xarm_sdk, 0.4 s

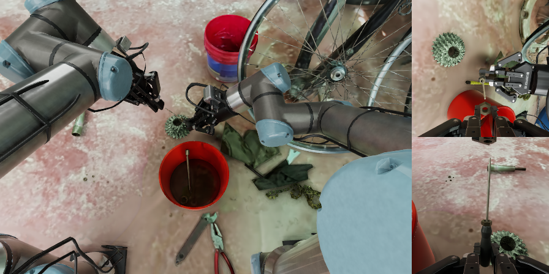R 429 20 110, 0 70 -71, 100 0 -1, 18. L 425 108 233, -26 -54 -80, 0 -83 55, 16. Camera 78 5 765, 42 -4 -91, -5 -100 2
right.set_servo_cartesian([429.2, 20.1, 110.2, -179.5, -44.8, 89.7])
right.set_gripper_position(170)
left.set_servo_cartesian([425.4, 107.6, 232.5, 145.5, 12.3, -8.3])
left.set_gripper_position(151)

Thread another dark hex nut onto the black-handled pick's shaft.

right.set_servo_cartesian([429.1, 20.1, 110.1, -179.4, -44.8, 89.6])
right.set_gripper_position(3)
left.set_servo_cartesian([427.0, 100.0, 223.1, 146.4, 11.4, -7.7])
left.set_gripper_position(0)
